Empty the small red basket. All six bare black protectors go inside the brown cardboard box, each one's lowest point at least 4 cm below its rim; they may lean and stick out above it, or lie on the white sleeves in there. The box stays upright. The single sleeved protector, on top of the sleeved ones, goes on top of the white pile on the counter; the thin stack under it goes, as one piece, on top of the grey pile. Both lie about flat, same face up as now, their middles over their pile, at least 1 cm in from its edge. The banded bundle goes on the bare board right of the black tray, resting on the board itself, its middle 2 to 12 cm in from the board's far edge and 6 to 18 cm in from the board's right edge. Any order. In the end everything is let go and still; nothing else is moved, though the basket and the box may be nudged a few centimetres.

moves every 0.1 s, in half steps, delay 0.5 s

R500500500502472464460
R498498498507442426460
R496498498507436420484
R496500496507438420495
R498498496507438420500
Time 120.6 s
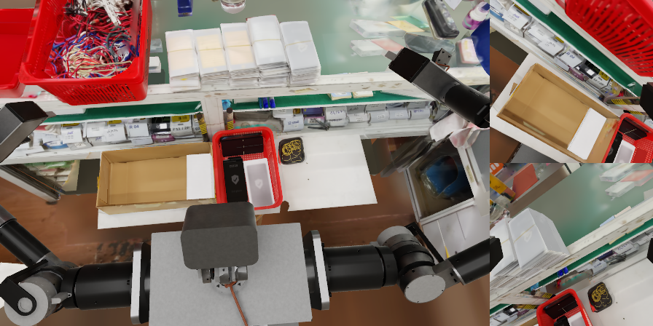C569 R582655364494562579586544473082e664652303 L377685343497582557576465555082e316684309

R498498498507436420500
R496498498505466456500e503494488
R496498498503494492500e501492488
R498498496
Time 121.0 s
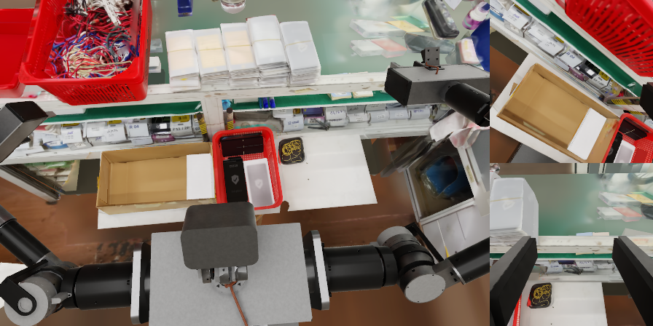C569 R582656364494562578599493513042e664653303 L377685343497582557576465555082e316684309

R498500496
R498498496
R496498498
hold
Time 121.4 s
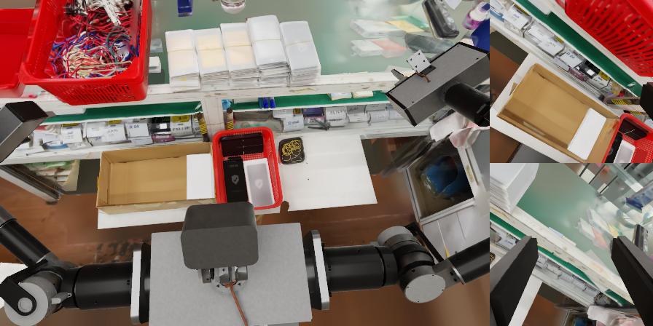C569 R583656364494562578577453543041e664653303 L377685343497582557576465555082e316684309

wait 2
R494508504498498500500e498500504
R473532518494490496500e495504514
R446562532489478491500e490506525
R425596541483466487500e487512537
R411626542479460487500e485518547
R400650533475454488500e480524553
R395668519473450490500e478530557
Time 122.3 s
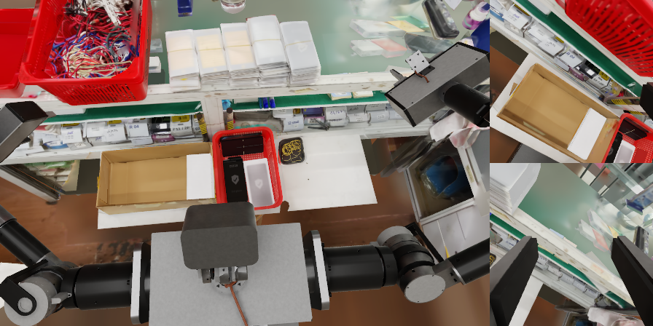C569 R581657365493562578576453544041e664653304 L377685343497582557576465555082e316684309

R394680501472450494500e476534559
R397684481474450500500e476540559
R408678464476454504500e478546555
R419666451476458506500e477546551
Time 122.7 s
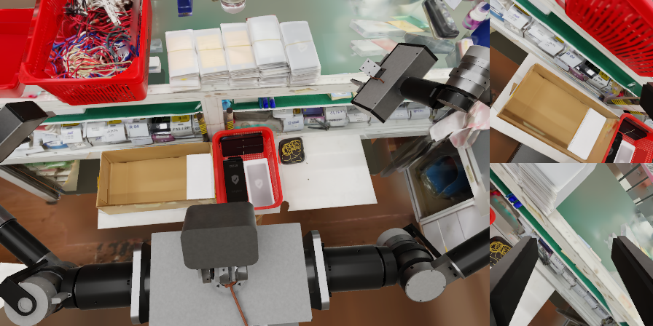C569 R563679373478572565556454569041e661656312 L377685343497582557576465555082e316684309

R430646441479464509500e479544545
R444624440483472511500e482542537
R458600445485476509500e486538529
R473572458490484505500e489528521
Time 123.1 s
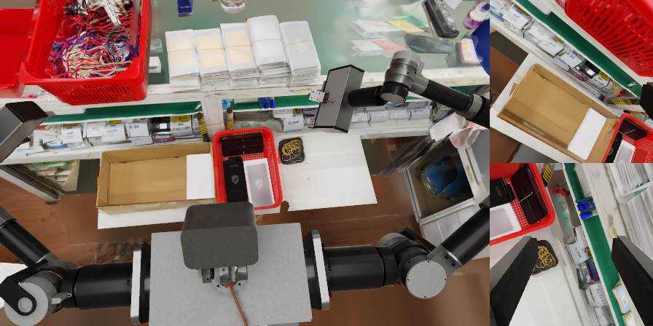C569 R539716373459582539523468592041e656663323 L377685343497582557576465555082e316684309

R486540475494492504500e493516512
R497516490e500506504
R500504498
hold
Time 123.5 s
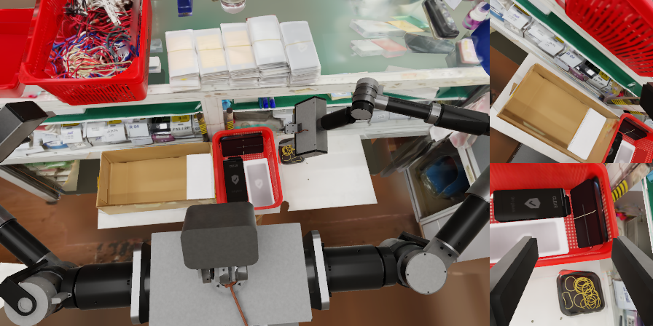C569 R524746361445582514499482598041e652672332 L377685343497582557576465555082e316684309

hold
hold
R487520521502502500500e485506515
R455568567508504501500e445522550
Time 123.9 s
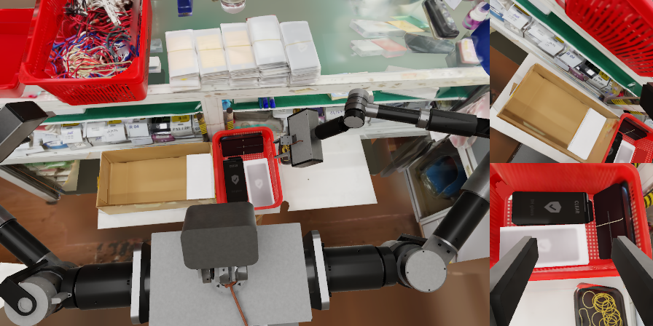C569 R521753356443581508494486599041e650676335 L377685343497582557576465555082e316684309

R423624603514504501500e402544582
R405658602516498499500e376562590
R411652572516494499500e381568574
R438604534512494501500e419550545
R476544504e467520516
R494508496
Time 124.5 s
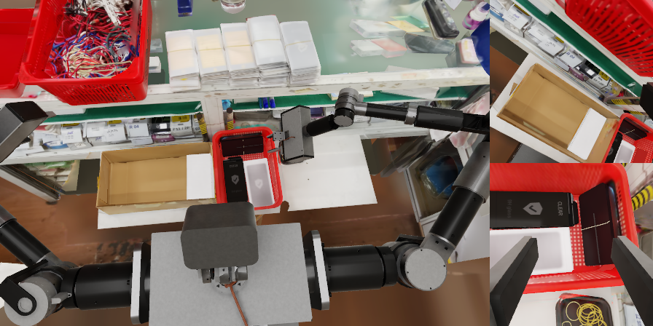C569 R514763367442580514496480598041e643679342 L377685343497582557576465555082e316684309

hold
hold
hold
R492526503496500500500e485518507
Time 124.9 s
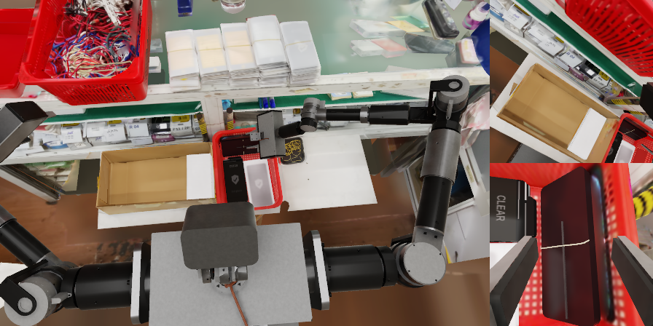C569 R499789380441579520493471595041e623690355 L377685343497582557576465555082e316684309

R472572506494500500500e463554516
R470580502494500498500e459562515
R484540495e480530507
R494508496
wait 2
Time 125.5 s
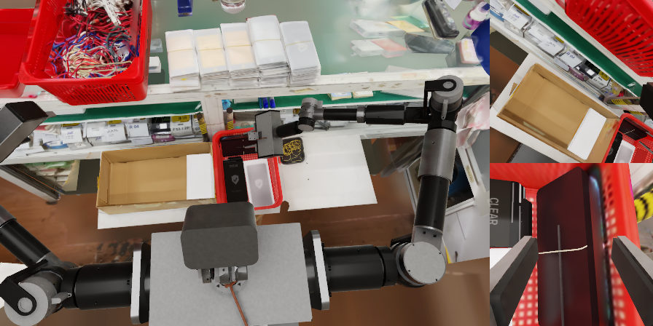C569 R497793382441578519493472596041e621692356 L377685343497582557576465555082e316684309

hold
R500502500
R500504500
hold
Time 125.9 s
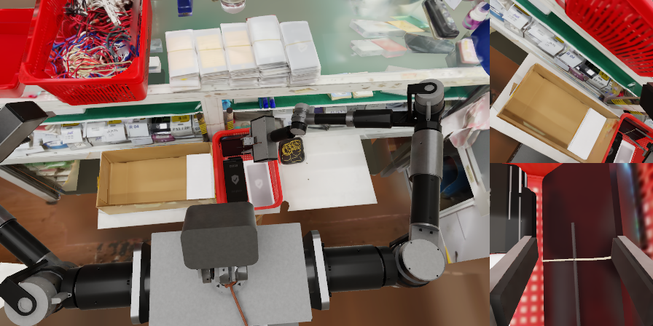C569 R494802381442580517493474596041e616699358 L377685343497582557576465555082e316684309

R500504500
R500504500
hold
R500504500
R500506500
R500504500
R500504500
hold
R500504500
R500506500
R500500500
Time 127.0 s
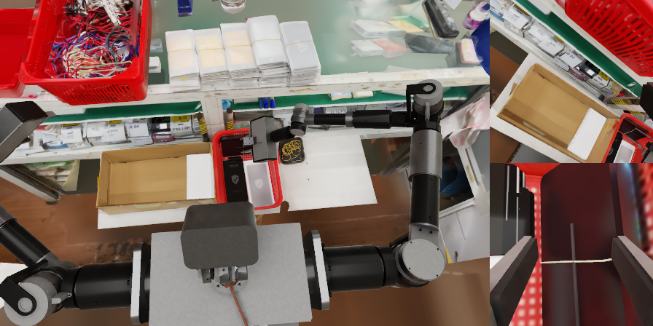C569 R494802381442580517493474596041e616700358 L377685343497582557576465555082e316684309

R500500500
hold
hold
R501500490
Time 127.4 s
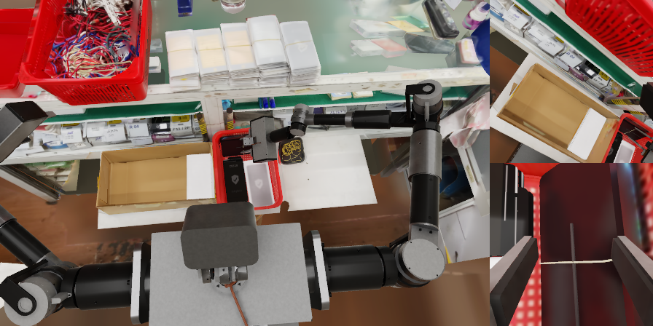C569 R494803381441579517493474596041e616700358 L377685343497582557576465555082e316684309

R503500482
R503502480
R503502482
R503500488
R502496494
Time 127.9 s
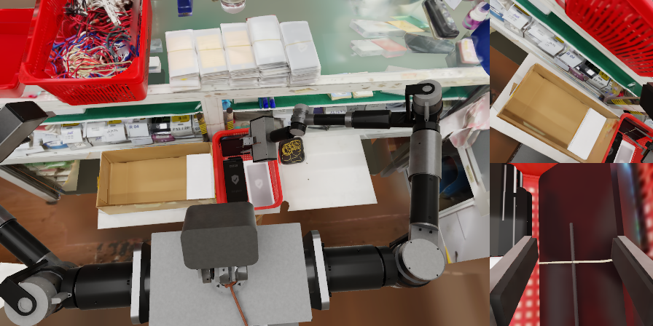C569 R494803381441579518493473596041e616700358 L377685343497582557576465555082e316684309

R500490496
R497478518
R495470540
R498480528
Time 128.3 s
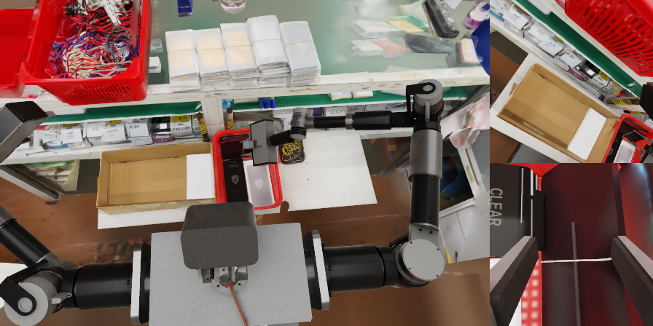C569 R494803378441579518492473596041e616699358 L377685343497582557576465555082e316684309

R500494506
R498500500
hold
hold
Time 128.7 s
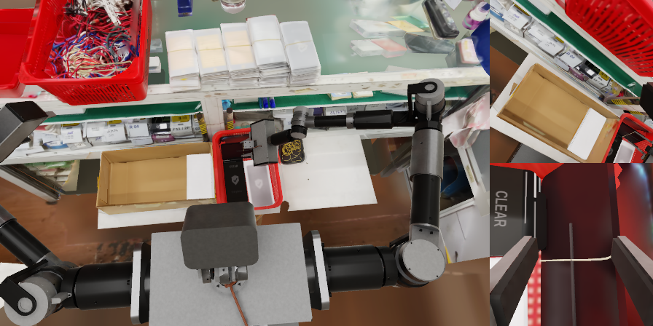C569 R494800379442580517492474596041e616698358 L377685343497582557576465555082e316684309

R500514500e498508500
R502538498e496524502
R502544494e494528502
R500522494e496514500
R498504498
hold
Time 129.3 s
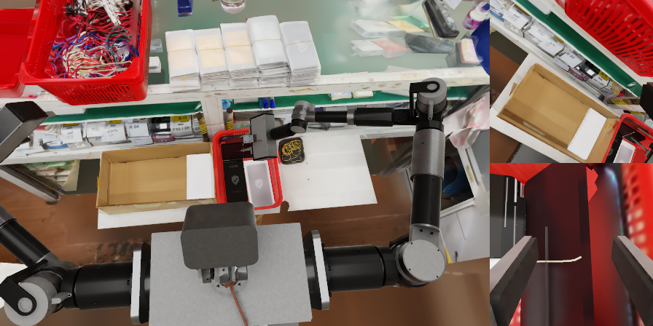C569 R494799382442579517492474596041e616698358 L377685343497582557576465555082e316684309

hold
hold
R500502500500500500460
R500502500500500500460
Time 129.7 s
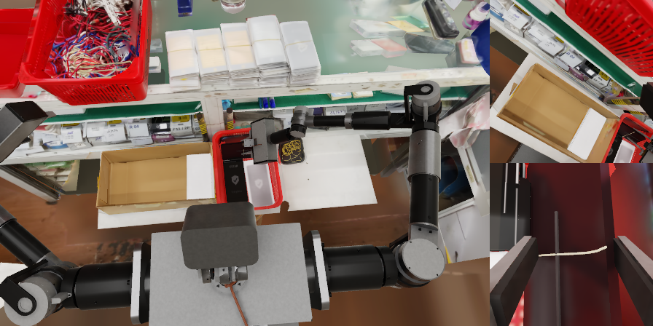C569 R495805381442580517492474596041e615701358 L377685343497582557576465555082e316684309

R500500500500500500481
R502500500500500500483
R502502498500500500483
R500502500500500500483
hold
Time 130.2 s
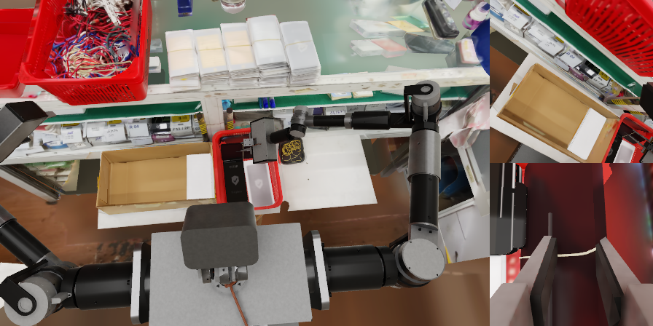C569 R494804381441579517493474596018e615701358 L377685343497582557576465555082e316684309

hold
hold
hold
R500468496
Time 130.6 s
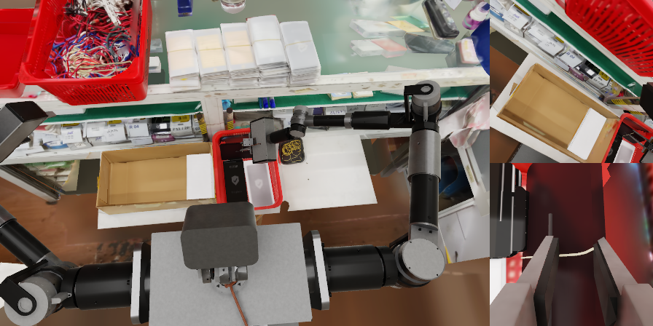C569 R494804381441579517493474596017e615701358 L377685343497582557576465555082e316684309

R500432494
R513414481498502500488
R525406462496504500491
R529402458496504500491
R529402460494506500491
R554418472492508501491
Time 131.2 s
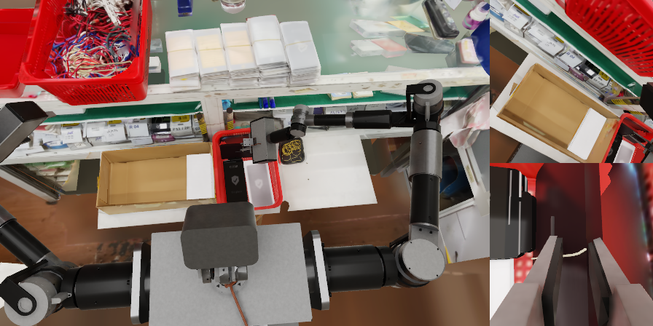C569 R494800380442580517493475597011e617698357 L377685343497582557576465555082e316684309

R581434481494508502491
R593440486492510499491
R593438486492510499491
R550462495496506502491
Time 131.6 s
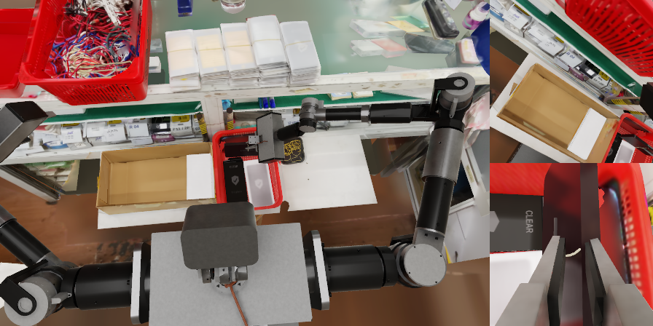C569 R500781372443581515496478598010e625685353 L377685343497582557576465555082e316684309

R512490503
hold
hold
hold
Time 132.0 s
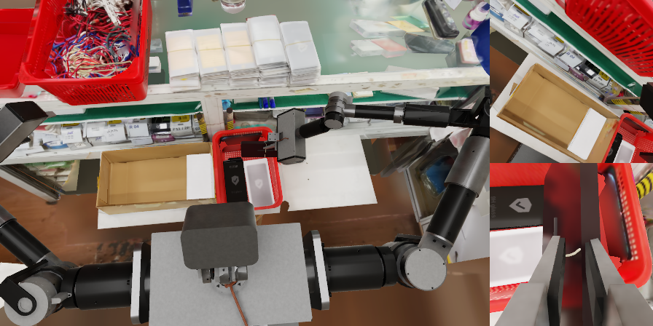C569 R517766366444582513502486599010e640677343 L377685343497582557576465555082e316684309

R508502507e508510497
R533510522496504504491e535538480
R570524539491510507491e569572456
R613542548487516507491e591594428
R653560546486518505491e599594400
R684570534486520503491e594580378
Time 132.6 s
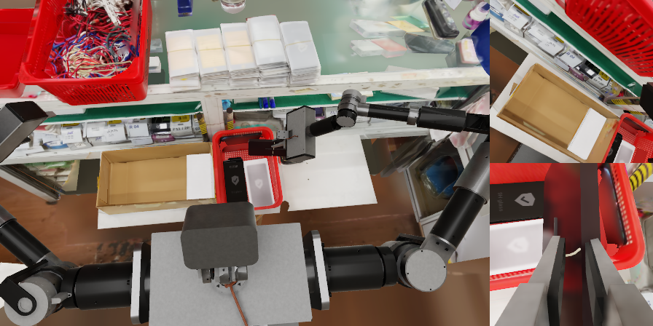C569 R521763366444582513504486599010e648677338 L377685343497582557576465555082e316684309

R699572515488520499490e583556367
R693566497490516495490e562530376
R659550485492512495490e543510401
R599528487496508498490e524500437
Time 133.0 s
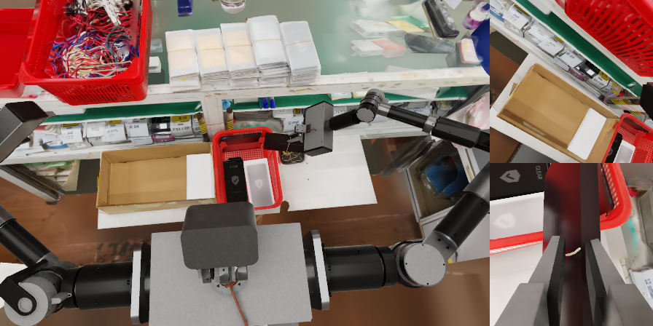C569 R539770374441580512511493599010e661690326 L377685343497582557576465555082e316684309

R539512493e508498476
R506502498
hold
hold
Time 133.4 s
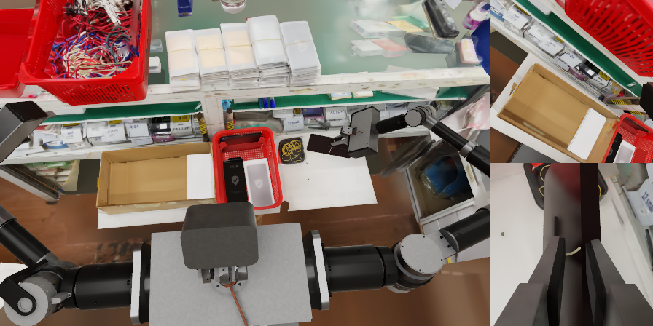C569 R579784376444582512522501598010e677701302 L377685343497582557576465555082e316684309

hold
R500510504e498508506
R499534514e493526516
R497560520e489548521
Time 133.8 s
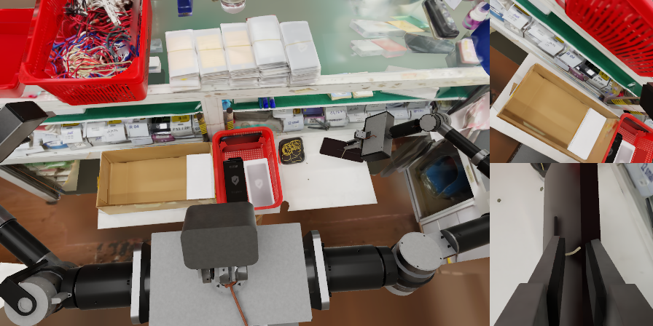C569 R588786374445582512525502597010e679702295 L377685343497582557576465555082e316684309

R497576518e487562521
R497576512e487562515
R500554504e491544507
R500522500e496518504
R498504500
hold
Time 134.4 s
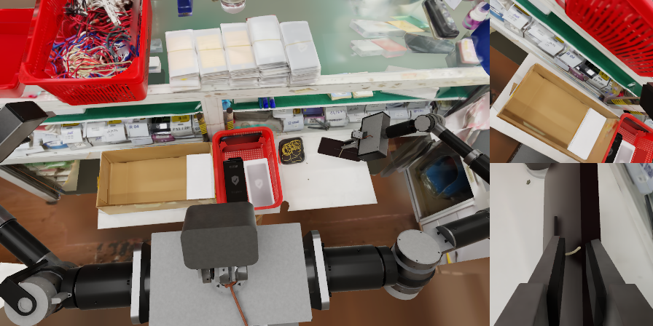C569 R587794378445582513524501597010e678708298 L377685343497582557576465555082e316684309

hold
hold
R500502500
R500504500
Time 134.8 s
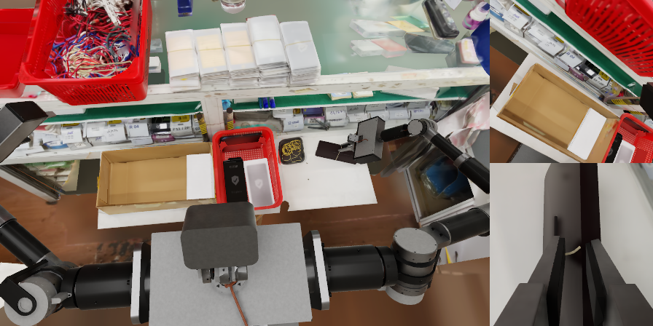C569 R588803379444582512525502597010e677715299 L377685343497582557576465555082e316684309

R500506500
R500506500
hold
R500500500
hold
R500500500
hold
R500498500500500500528
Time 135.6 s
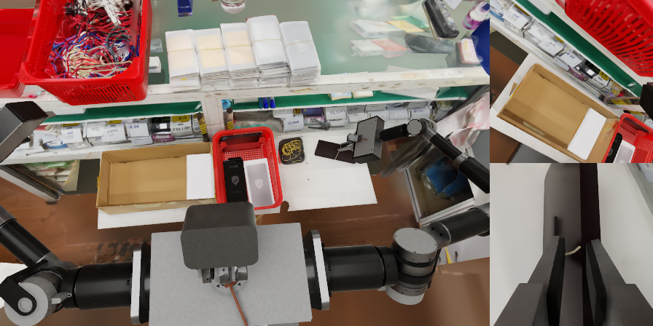C569 R587803380444582513525502597010e676716300 L377685343497582557576465555082e316684309

R500498500500500500528
R500500500500500500511
hold
R510466497
R520436495
R518440477504494500500
R511452455506486498500
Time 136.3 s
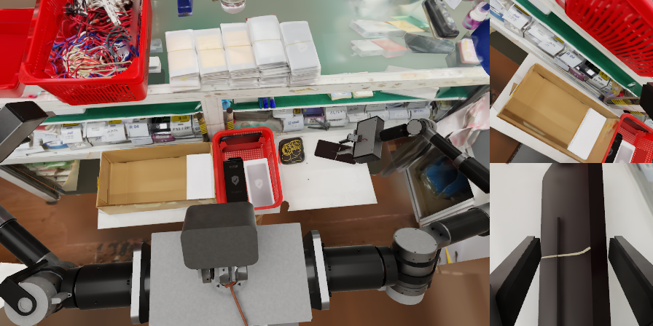C569 R587804380444582513525502597038e677715299 L377685343497582557576465555082e316684309

R510456447506482498500
R507456448508482499500
R506476472504492498500
R504494494
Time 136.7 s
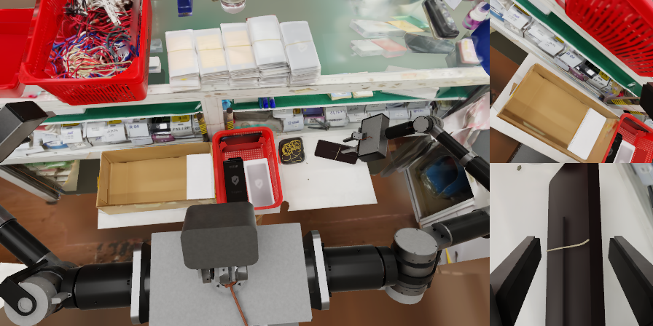C569 R589796378444582512523501597038e678712296 L377685343497582557576465555082e316684309

hold
hold
R488506493498496502500e498506504
R462518471495490508500e495518512
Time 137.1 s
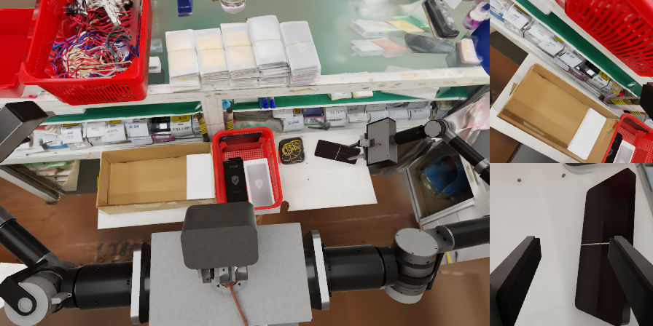C569 R591787367444582509511497599038e681705289 L377685343497582557576465555082e316684309

R426532443493482516500e493536516
R399544415490474523500e489554519
R381546390486472531500e485570515
R372538373484474537500e482584507
R371526365485478541500e478592493
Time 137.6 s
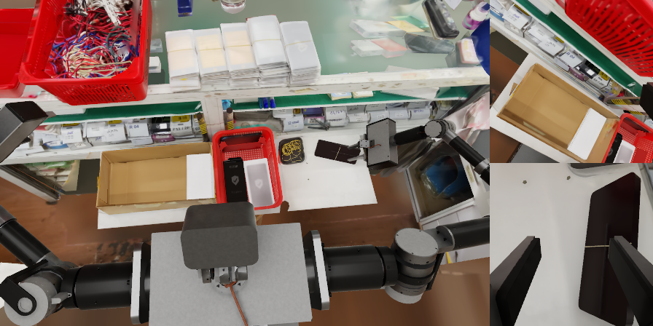C569 R589787366442581507509497600038e681706289 L377685343497582557576465555082e316684309

R379510366485484543500e477592478
R394496375485488543500e476588466
R411486394487494539500e477580458
R429480415490500531500e481566455
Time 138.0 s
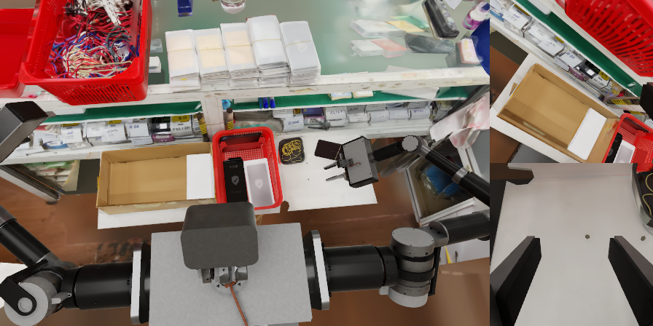C569 R566795346428568489490505599038e678718292 L377685343497582557576465555082e316684309

R450482439490502523500e485548461
R472490464493500514500e490528475
R491496487e497510492
hold
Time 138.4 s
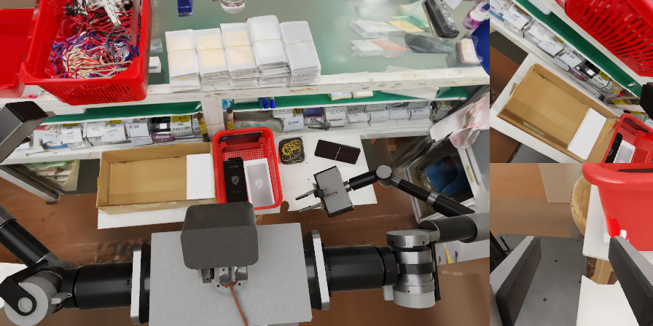C569 R541796320412540475476508597038e674736288 L377685343497582557576465555082e316684309

hold
hold
hold
R470508504e483526509
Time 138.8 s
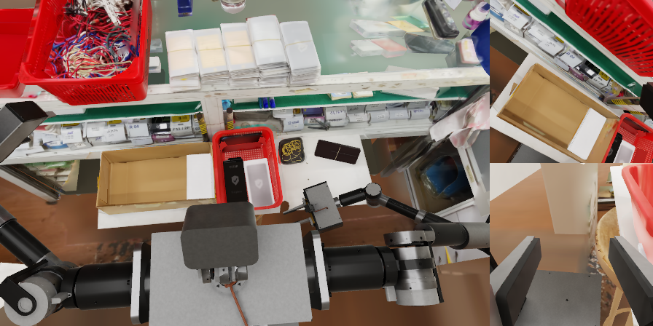C569 R532793308407525473475510596038e670746281 L377685343497582557576465555082e316684309

R411518512e448570533
R397510511e437574540
R446498504e468534522
R488496501
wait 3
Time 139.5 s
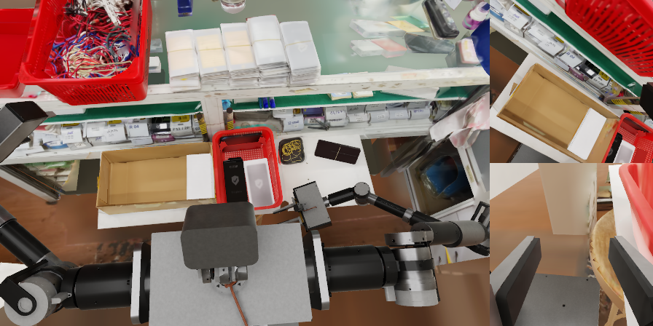C569 R521795310407525473475510596038e665753284 L377685343497582557576465555082e316684309

L506502502e502498502
L523504512498500496500e507496509
L547510521497498492500e517492517
L568518529493496487500e524486528
L588526536491496485500e534484534
L606534539489494483500e541480541
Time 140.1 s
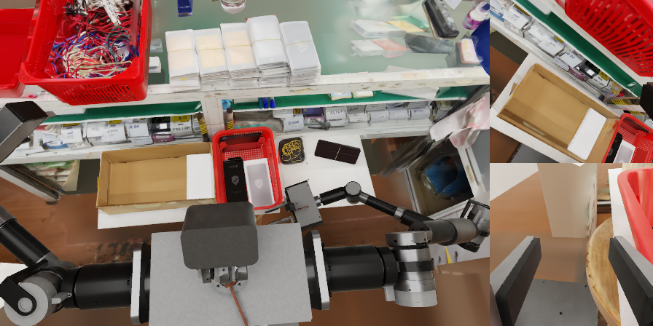C569 R516795310407525473474509596038e661757287 L377685343497582557576465555082e316684310

L622544536485492481500e549478545
L634554533483490481500e557476548
L642566530481486481500e565476550
L647578522477482480500e573476551
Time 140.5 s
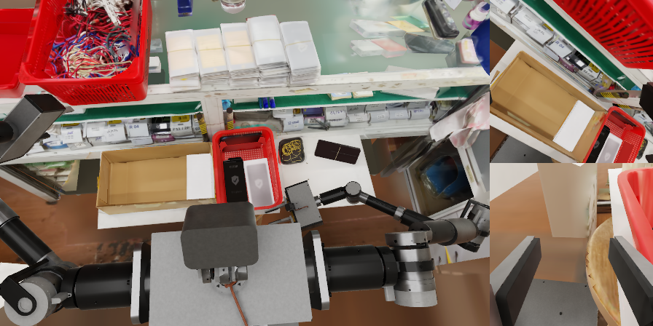C569 R516795310407525473474509596038e661757287 L389688348503584554572461558082e320682314

L647588514475480480500e577478549
L646596506475476482500e583480546
L640606497475472484500e589480544
L633612491475472486500e590484540
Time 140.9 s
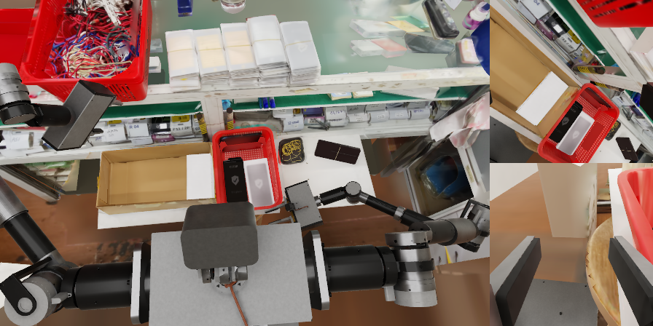C569 R516795310407525473474509596038e661757287 L417698356513588545560457568082e332677324

L621616488475470488500e592488534
L607618485477468490500e590490530
L593618482478468493500e589492524
L579614481480468495500e585494520
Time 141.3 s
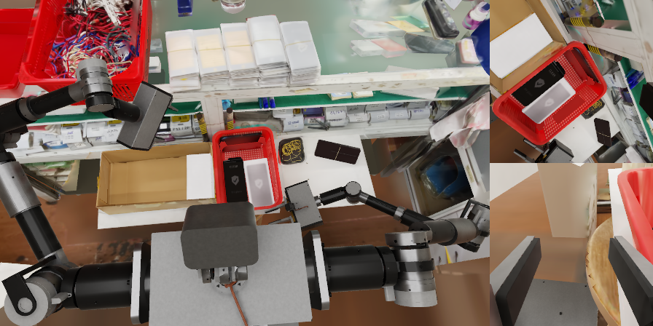C569 R516795310407525473474509596038e661757287 L450718359521593531539463584082e349672334

L567606482484470495500e581498515
L555598486486472497500e573500511
L541588487488476497500e566500506
L531574490492480497500e554500504
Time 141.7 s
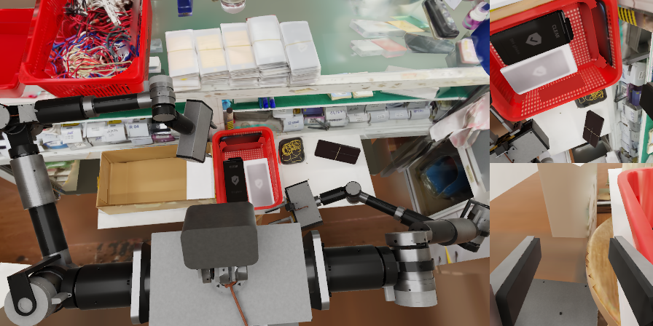C569 R516795310407525473474509596038e661757287 L476742356525595519513477596082e368670341

L520560493494482500500e546502503
L514542495496488500500e534502502
L508524497498494500500e520500501
L502508498e508500501
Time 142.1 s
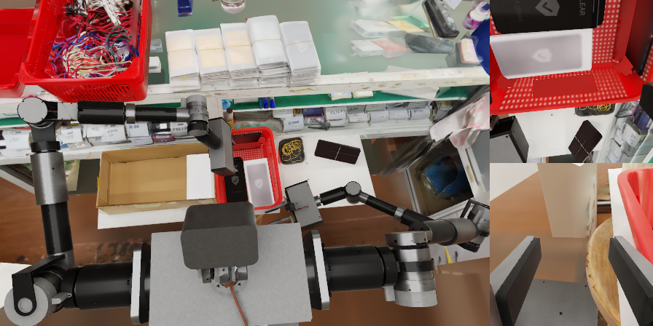C569 R516795310407525473474509596038e661757287 L491764353526596514489489599082e385669344

hold
hold
hold
hold
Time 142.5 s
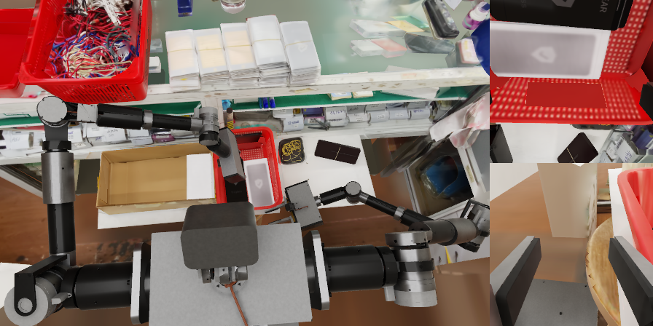C569 R516795310407525473474509596038e661757287 L495776352526596513478493597082e393669345

L506508506498500500500e504512504
L519532519492500499500e513540511
L530560532488500499500e523572518
L538586539484498499500e529600518
L540604539482498497500e535614514
L534610532482500497500e536616506
L527606522482500499500e534608498
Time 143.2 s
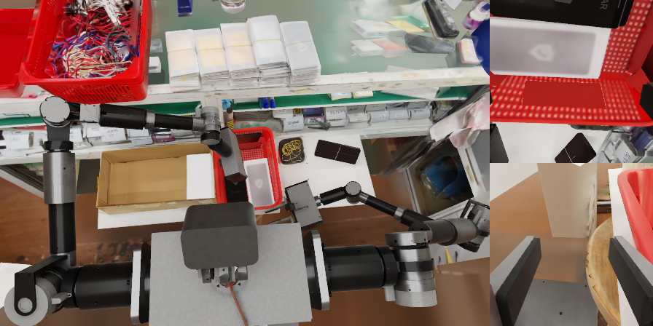C569 R516795310407525473474509596038e661757287 L497777353526596512477494597082e395672345

L519588511486500497500e528586494
L510556505492500497500e514554495
L502522502e506520496
L502504498
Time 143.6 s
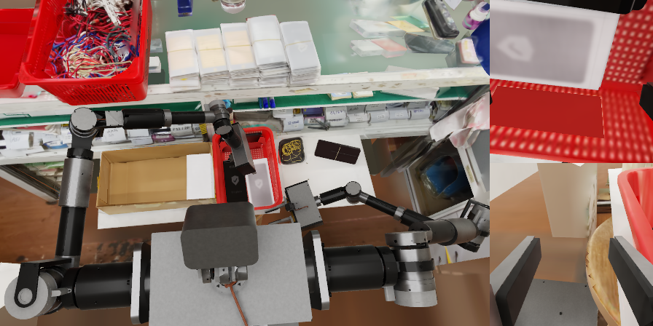C569 R516795310407525473474509596038e661757287 L504796362528596501477506597082e401692348

hold
hold
hold
L500502500
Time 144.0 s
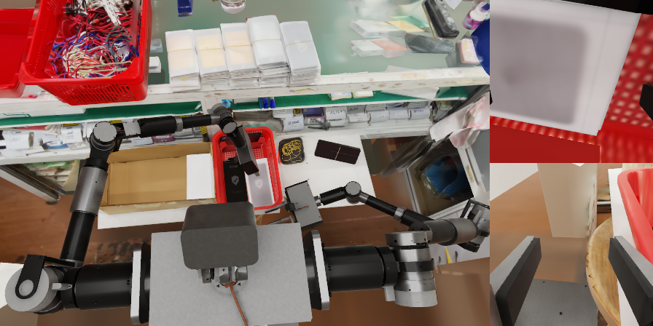C569 R516795310407525473474509596038e661757287 L507812365529596493477514596082e405708348

L500504500
L500504500
L500506500
L500506500
L500504500
L500504498
L500506498
hold
L500502500
